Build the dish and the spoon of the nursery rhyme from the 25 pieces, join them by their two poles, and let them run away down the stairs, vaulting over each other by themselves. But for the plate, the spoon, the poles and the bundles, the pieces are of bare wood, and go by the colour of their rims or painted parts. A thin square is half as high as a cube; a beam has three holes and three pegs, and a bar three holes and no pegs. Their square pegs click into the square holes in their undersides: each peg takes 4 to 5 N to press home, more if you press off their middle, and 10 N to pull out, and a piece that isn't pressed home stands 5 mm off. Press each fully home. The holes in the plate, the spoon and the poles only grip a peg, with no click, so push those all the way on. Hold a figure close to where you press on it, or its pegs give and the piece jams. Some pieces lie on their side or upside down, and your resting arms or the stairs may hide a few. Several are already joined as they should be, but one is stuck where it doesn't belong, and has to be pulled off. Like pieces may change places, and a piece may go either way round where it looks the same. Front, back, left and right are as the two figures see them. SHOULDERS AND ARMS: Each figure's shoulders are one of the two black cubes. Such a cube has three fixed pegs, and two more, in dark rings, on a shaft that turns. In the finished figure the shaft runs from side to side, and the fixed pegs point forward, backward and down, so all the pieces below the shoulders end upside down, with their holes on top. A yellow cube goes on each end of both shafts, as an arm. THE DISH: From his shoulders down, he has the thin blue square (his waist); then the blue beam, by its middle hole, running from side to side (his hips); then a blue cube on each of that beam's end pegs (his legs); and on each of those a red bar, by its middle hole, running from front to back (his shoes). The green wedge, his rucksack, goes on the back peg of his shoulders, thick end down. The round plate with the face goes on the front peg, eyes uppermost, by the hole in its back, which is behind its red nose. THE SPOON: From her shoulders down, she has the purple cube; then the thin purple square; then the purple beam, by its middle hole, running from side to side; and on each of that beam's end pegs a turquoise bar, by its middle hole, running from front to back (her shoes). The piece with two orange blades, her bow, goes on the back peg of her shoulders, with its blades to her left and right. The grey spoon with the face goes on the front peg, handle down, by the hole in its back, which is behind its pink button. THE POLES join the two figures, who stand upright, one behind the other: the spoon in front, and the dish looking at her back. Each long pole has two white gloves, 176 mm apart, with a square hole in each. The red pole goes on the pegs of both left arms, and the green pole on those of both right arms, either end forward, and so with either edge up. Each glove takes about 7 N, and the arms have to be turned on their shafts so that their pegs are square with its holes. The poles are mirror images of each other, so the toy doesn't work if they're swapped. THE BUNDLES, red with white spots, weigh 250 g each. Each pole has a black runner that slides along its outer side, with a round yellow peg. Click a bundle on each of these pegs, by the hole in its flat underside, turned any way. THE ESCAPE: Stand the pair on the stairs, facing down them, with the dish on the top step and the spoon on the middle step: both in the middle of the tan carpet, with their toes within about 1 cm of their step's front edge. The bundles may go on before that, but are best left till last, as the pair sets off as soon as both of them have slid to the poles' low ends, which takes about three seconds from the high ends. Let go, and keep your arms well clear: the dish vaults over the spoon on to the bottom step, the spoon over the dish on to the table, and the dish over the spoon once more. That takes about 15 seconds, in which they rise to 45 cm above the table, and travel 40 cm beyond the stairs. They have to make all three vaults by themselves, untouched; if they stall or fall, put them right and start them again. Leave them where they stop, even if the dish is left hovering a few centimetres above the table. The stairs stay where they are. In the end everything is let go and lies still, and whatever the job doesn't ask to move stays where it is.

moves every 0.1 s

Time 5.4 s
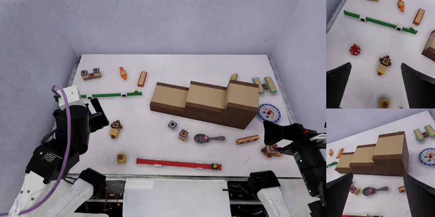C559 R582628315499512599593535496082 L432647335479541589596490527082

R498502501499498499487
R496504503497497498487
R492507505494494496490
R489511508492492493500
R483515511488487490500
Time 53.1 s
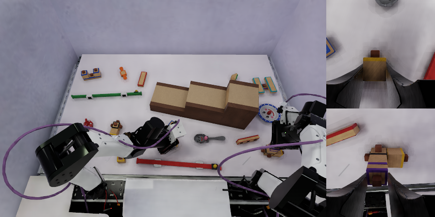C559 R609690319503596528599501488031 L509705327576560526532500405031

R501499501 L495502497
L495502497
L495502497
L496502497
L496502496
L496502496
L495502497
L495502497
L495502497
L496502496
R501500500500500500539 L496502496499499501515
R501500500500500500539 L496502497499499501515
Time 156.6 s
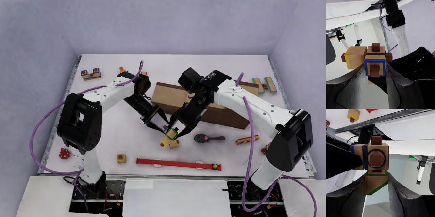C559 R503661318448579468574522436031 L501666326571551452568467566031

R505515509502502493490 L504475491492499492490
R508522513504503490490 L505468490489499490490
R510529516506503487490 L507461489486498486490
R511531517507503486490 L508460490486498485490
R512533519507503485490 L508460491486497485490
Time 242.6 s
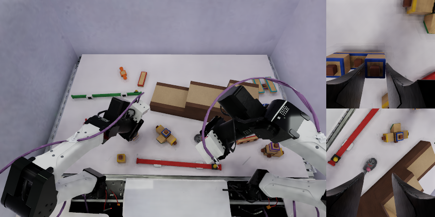C559 R530650310441580497443461572045 L465695338536584541575500434031

L507502498503505497490
L507502498502505497490
L507503497502505497490
L507502497502505497490
L507502497502505498490
L506502497502505498490
L506503497502505498490
L506503498502505498490
L506503498502505498490
L506502497502505498490
L506502498502505498490
L506503497502505498490
L506503497502505498490
L506505498502505498490
L506508498502505498490
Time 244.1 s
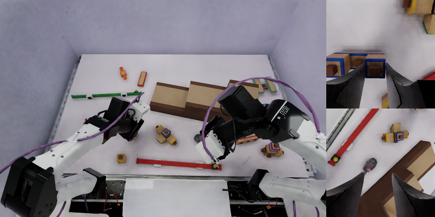C559 R530650310441580497443461572045 L465695338537583541575500433031

L506511497502505498490
L506513497502505498490
L506512497502505498490
L507510498502505498490
L507508499503505497490
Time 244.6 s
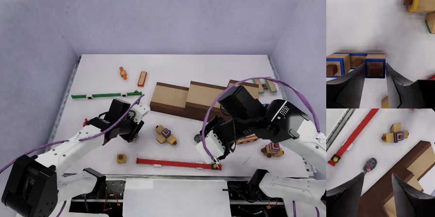C559 R530650310441580497443461572045 L465698337537583541575500433031

L507508499503505497490
L507507498502505498490
L507505498502505498490
L506505497502505498490
L506505497502505498490
L506503497502505498490
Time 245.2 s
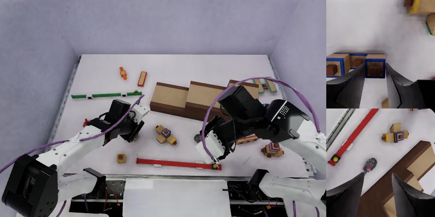C559 R530650310441580497443461572045 L465698338537583542575500433031

L506500497501505498490
L506500497501505498490
L506501497501505498490
L506500497501505498490
L506500497501505498490
L506500497501505498490
L506500497501505498490
L506501497501505498490
L505501497501504499490
L504501498501503499490
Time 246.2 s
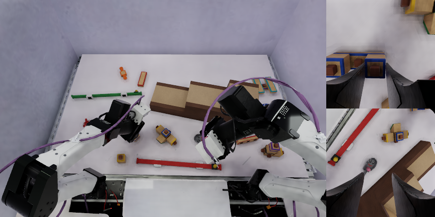C559 R530650310440580497443461572045 L466698337539582541573499432031

L503501498
L502501499
L502501499
L502501499
L502501499
L502501499
L502501499
L502501499
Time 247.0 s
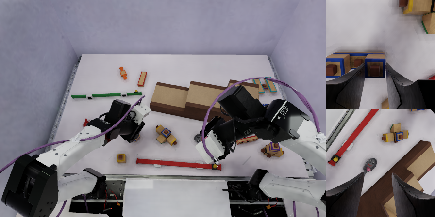C559 R530650310440580497443461572045 L466698337540582541572499431031

hold
hold
hold
hold
hold
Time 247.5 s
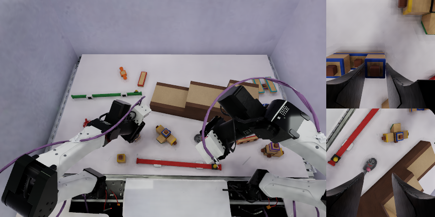C559 R530650310440580497443461572045 L466698337540582541572500430031

hold
hold
hold
L500500499500500500515
L500500499500500500515
L499500499500500500515
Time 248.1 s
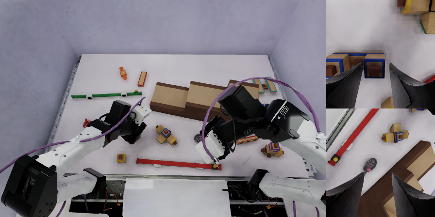C559 R530650310440580497443461572045 L467699337541582541571500430044

hold
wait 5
L498497499
L497494498
L494488495
L491484491
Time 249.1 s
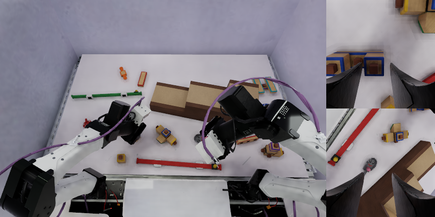C559 R530650310440580497443461572045 L466697336542581542571500430046

L486476486495496501500
L482468484493493500500
L483471489488488500500
L486479492485483499500
L490492494480480499500
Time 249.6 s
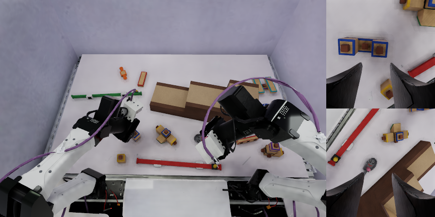C559 R530650310440580497443461572045 L461687334538583541577496437046

L492501495478478499500
L493504499478476500500
L493503502480475500500
L494502505481474500500
L492502507482473501500
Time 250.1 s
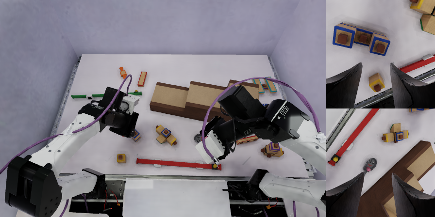C559 R530650310440580497443461572045 L461689335531591529590482460046

L492502508482473502500
L492502507482473502500
L491501507482474503500
L491501506482474503500
L490501505482474503500
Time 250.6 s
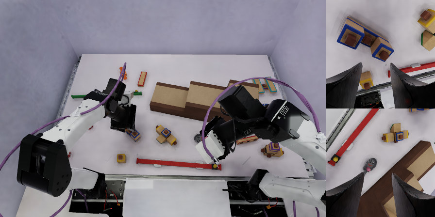C559 R530650310440580497443461572045 L460690338524595519597477489046

L490502504481474503500
L490502503481473503500
L491501503480474503500
L492500502480474502500
L492499502480474502500
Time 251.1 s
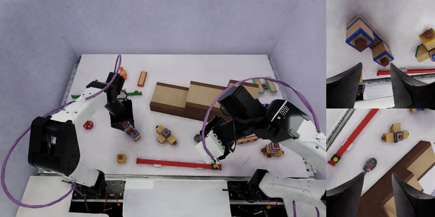C559 R530650310440580497443461572045 L458691342520598507596479520046

L492499501479474502500
L494499500479475501500
L495499500478475501500
L495500499478475500500
L495500498478475500500
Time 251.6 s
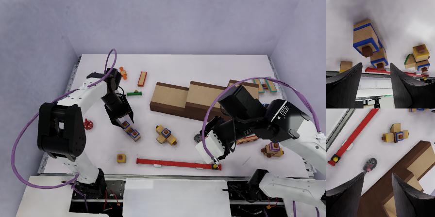C559 R530650310440580497443461572045 L457692345519598494586486549046

L495501497478475500500
L497504496480478501500
L499505495482482501500
L500506493485486501500
L501505492488490501500
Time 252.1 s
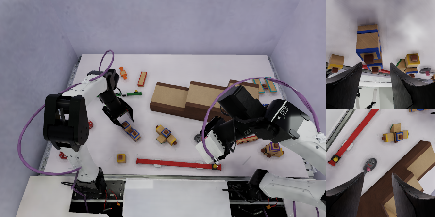C559 R530650310440580497443461572045 L456695346521596484575495566046

L500505493490492501500
L500507492492494501500
L500508491492496501500
L499508491492497501500
L499507491492497501500
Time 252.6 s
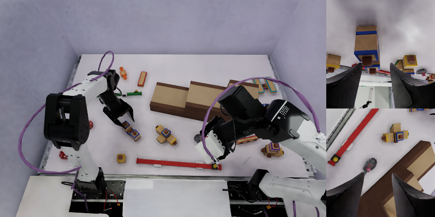C559 R530650310440580497443461572045 L457696346522596484572495569046

L499506490492497501500
L499505490492497501500
L498505490492498501500
L498505490492498502500
L498505490493498502500
L498505490493498502500
L498505490493498501500
L498505490493498502500
L498505490493498502500
L498505490493498502500
L498505490493498502500
L498505490493498502500
L498505490493498501500
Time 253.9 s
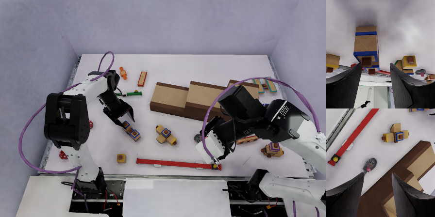C559 R530650310440580497443461572045 L457696346522596483571496570046

L498505490493499501500
L498504492494500501500
L498503494496500501500
L498503495497500501500
L497502497
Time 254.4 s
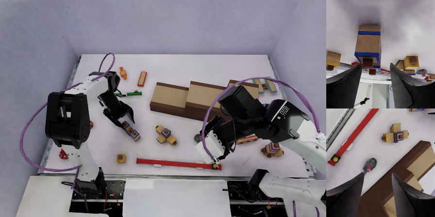C559 R530650310440580497443461572045 L457697345522595479570499571046

L497502497
L497501498
L497501498
L497501499
L497501499
L497501499
L497501499
L497500499
L497500499
L497500499
L497500499
L498504496499499501525
L499509493499498500525
L500509494499498500518
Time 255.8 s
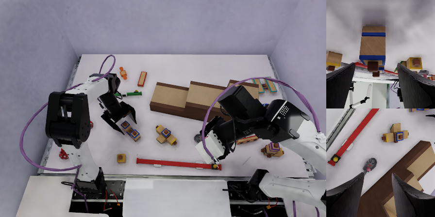C559 R530650310440580497443461572045 L457699342522595476570502571070

L500507498
L502507504503498500500
L503511503503499500500
L503509502
L504510502
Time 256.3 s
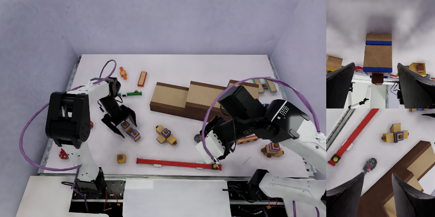C559 R530650310440580497443461572045 L457702341522595476569502572070

L504509503
L504511501
L504509501
L505508502
L505508502
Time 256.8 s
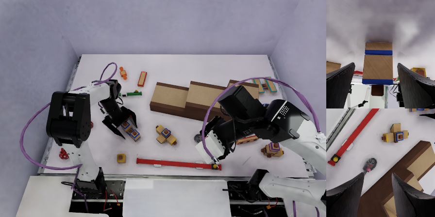C559 R530650310440580497443461572045 L457705341522595477569502573070

L505507502
L505506501
L505505501
L504503501
L504502501
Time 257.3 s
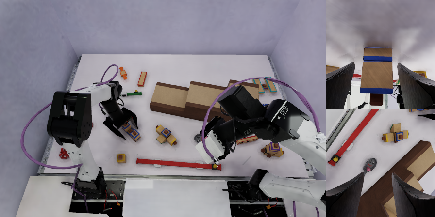C559 R530650310440580497443461572045 L457707340522595477569501573070

L504501502
L504501502
L503501502
L503500501
L503500501
L503500501
L503500501
L503500501
L503500501
L503500501
L503500501
L503500501
L502500501
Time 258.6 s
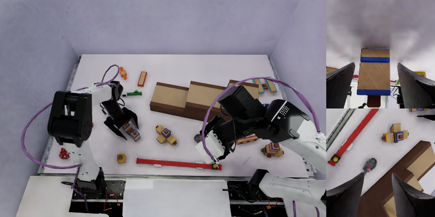C559 R530650310440580497443461572045 L458708341522595478569501572070

hold
hold
hold
L501499500500500499460
L501499500500500499460
L501499500500500499460
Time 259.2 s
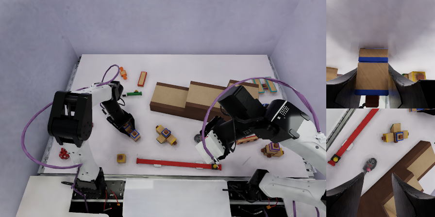C559 R530650310440580497443461572045 L458708341522595478569501572032

L500499500500500499468
L500499500500500499470
L500499500500500500470
L500499500500500500470
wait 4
R502499501500502501500 L500496500
R505497503500504501500 L500493500
R510495507501508502500 L501484500500502500490
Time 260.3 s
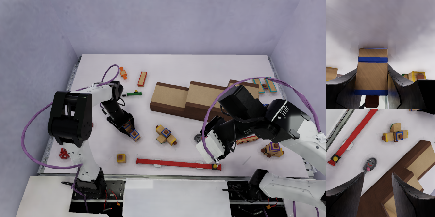C559 R531650311440580497444461573045 L458708341522595478569501572031

R514492509502512503500 L502476499501504500490
R520489512503517505500 L504472498502511500490
R524488514504520505500 L506470499505518500490
R526489517504523506500 L506472499507524500490
R526490518504524506500 L505475498508527501490
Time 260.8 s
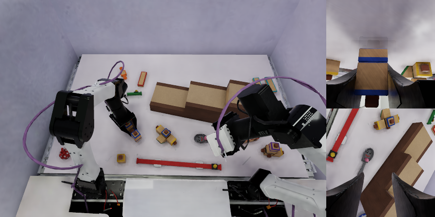C559 R539645314436575513462453580045 L461703339520595475578500562031

R526491519504524506500 L502479498508528501490
R526490520504524505500 L501481498508529501490
R525489520504525506500 L500482499509529501490
R525488520504525506500 L500483500509530502490
R525488520504525506500 L500484501509530502490
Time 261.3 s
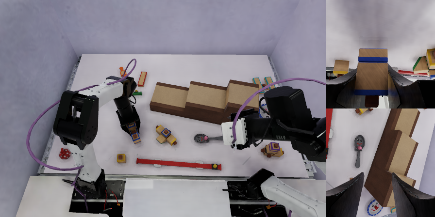C559 R549639319437568536489446584045 L464701337512596475594497534031

R526488521504525506500 L500483502508530501490
R527487521505525507500 L500484504508529501490
R527486520505525507500 L500485504507529501490
R524487518505522507500 L500486503507530502490
R520488516505518506500 L500487503507530502490
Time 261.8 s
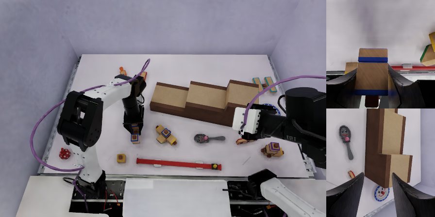C559 R559635323445562556517443580045 L466699337505597478600495501031

R515490513504514505500 L500487503506530502490
R511492511504511504500 L500488504506529502490
R506494508503507503500 L501487506506530502490
R504495507503505502500 L501488506505530502490
R503496506503504501500 L501488506505530503490
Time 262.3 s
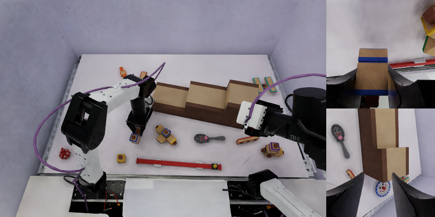C559 R562634325449560561525442578045 L469697336499598482595495469031

R502496506503504501500 L501489506504530503490
R502496506503503501500 L501490506504530503490
R502497506502503501500 L502490506503530503490
R502497506502503501500 L502490507503529504490
R501497505502502501500 L503490507503528504490
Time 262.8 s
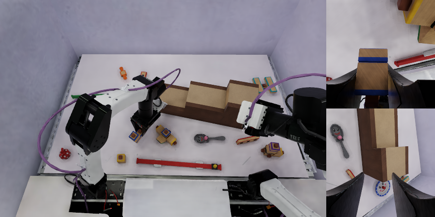C559 R562634325449560562526442577045 L472695336493599486579497439031

R501497505502502501500 L501491507503522503490
R501497505502502501500 L500491507503521503490
R501497505502502501500 L501490508503521503490
R500497505502502501500 L501490508503520503490
R500497505502502501500 L501491508503515503490
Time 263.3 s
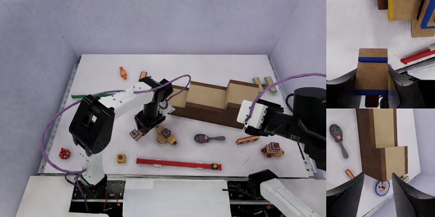C559 R563633326449559563527441577045 L474694337490599490564498423031

R500498504 L498493507502509503490
R501499503 L496494507502505503490
R501500502 L497494507502504502490
R501500502 L497493506502503502490
R501500502 L497493506502503502490
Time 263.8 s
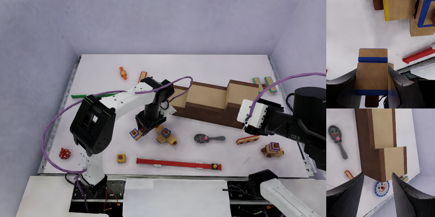C559 R562633326449558563527441576045 L474694337489599490560499420031

R501500502 L497493506502503502490
R501500502 L498493506502503502490
R501500502 L498493506502503502490
R501500502 L498493506502503502490
R501500502 L498494506502503501490
R501500502 L498494506502502501490
R502500502 L498495506502502501490
R501500502 L498495505
R501500502 L498495505
L498495504
R501500502 L498496504
R501500502 L498496504
R501500502 L498496504
R501500502 L498496504
R501500502 L498496504
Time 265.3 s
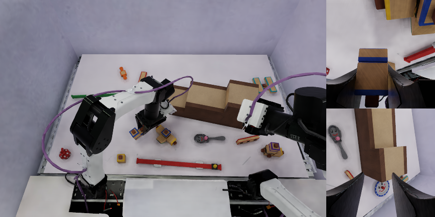C559 R563633326449558563527441576045 L474693337488599491559500419031

R501500502 L498496504
R501500502 L499497503
R501500502 L499498501
R501500502
R501500502 L503498501501508501490
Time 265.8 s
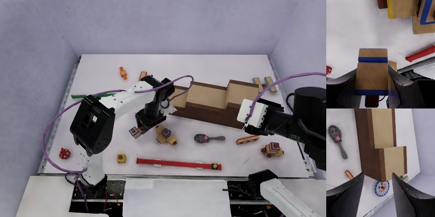C559 R563633326449558563527441576045 L474692338487599492558501419031

L506496501501515502490
L510495502501522502490
R501500502 L512494502501525502490
R501500502 L511495502501526503490
R501500502 L510495502501527503490
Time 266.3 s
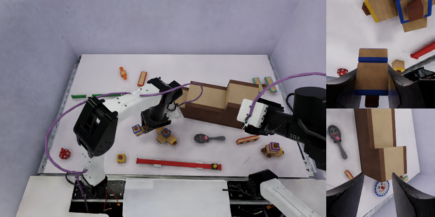C559 R563633326449558564528441576045 L478690338484599497536503407031

L511494502500527504490
L512494502500527504490
L513493503500527504490
L512494502501527504490
L513493502501527505490
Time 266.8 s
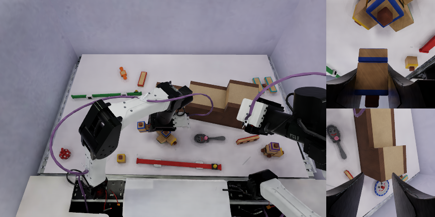C559 R563633326450558564528441575045 L484688338481598503504504400031

L513493502501527505490
L515493502501527505490
L515493502500527505490
L515493501500527505490
L516494500500527505490
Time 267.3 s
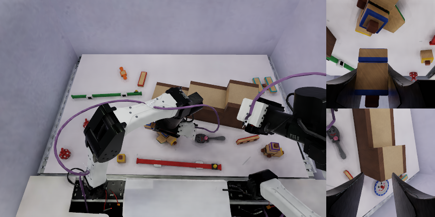C559 R563633327450558565529441575045 L490686338479597511471504404031

L516494499501527506490
L517494499501527506490
L518496499501527506490
L517497499501526506490
L512499501501519505490
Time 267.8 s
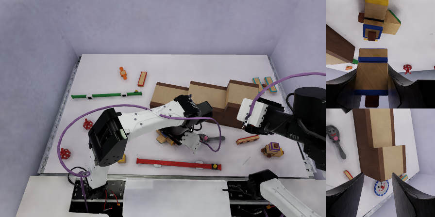C559 R563633327450558565529441575045 L497684336478596518442502418031

L510503501501515504490
L508506502502512503490
L508507502502510503490
L507508501502508502490
L504511502501505501490
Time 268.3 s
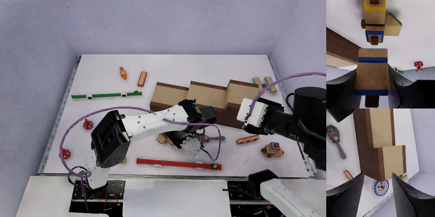C559 R563633327450558565529441575045 L500685335478595521432500427031

L502513502501503500490
L501514502
L499515501
L500512501
L499510501
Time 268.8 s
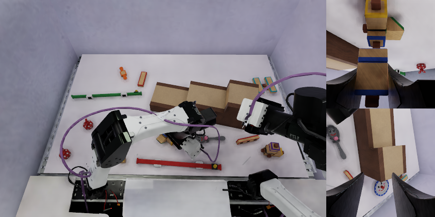C559 R563633327450558565529441575045 L500687335479595521430500428031

L499508501
L498508501
L498508500
L498508500
L498508500
L498507500
L498508500
L498507500
L498507500
L498507500
L498507500
L498507500
L498507500
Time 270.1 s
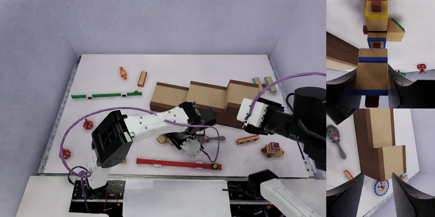C559 R563633327450558565529441575045 L500688335478595521430500428031

L499505500
L500502501
hold
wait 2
L499501500
L498502501
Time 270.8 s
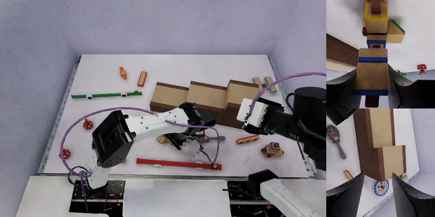C559 R563633327450558565529441575045 L500689336478595522430500428031

L497503501
L497502502
L498502502
L500503501
L500503501
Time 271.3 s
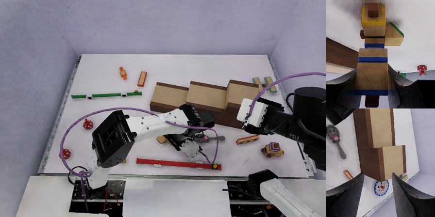C559 R563633327450558565529441575045 L500691335478595522430500429031

L500503501
L500503501
L500502501
hold
L500501501
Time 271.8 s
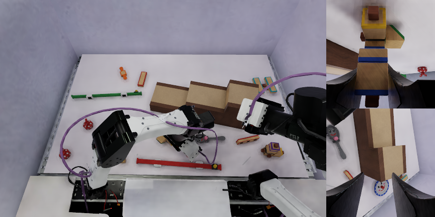C559 R563633327450558565529441575045 L500692335478595522430500429031

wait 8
L499500501
L498501502
L498501502
L498500502
L499499502
L499499502
L499499502
L499499502
L499499502
L499499502
L499499502
L499499502
hold
hold
L500494501
